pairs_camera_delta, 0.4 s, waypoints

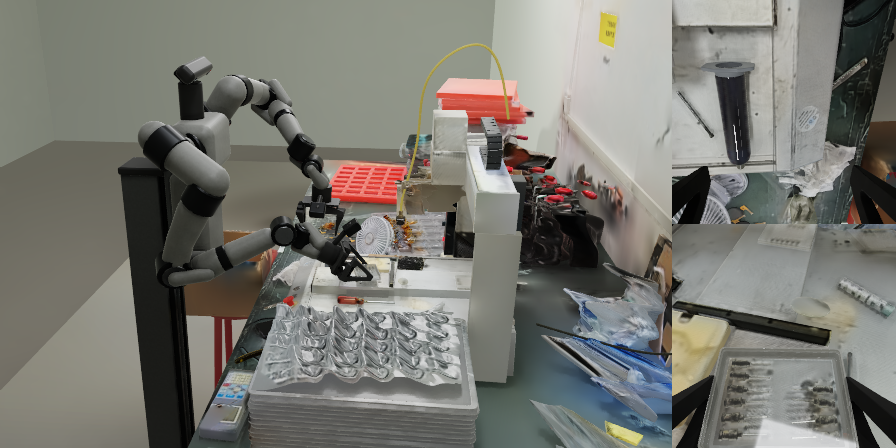R 77 121 1873, 87 42 26, 12 32 -94, 81. L -46 18 2072, -5 94 34, -99 -8 8, 89. Camera 972, 0 -94 -34

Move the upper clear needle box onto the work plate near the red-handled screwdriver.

R: position x=-22 y=+2 z=+5 rotation rx=+0.8 ry=+0.2 rz=-0.2 grip=-41 | L: rotation rx=+0.1 ry=-0.1 rz=+0.0
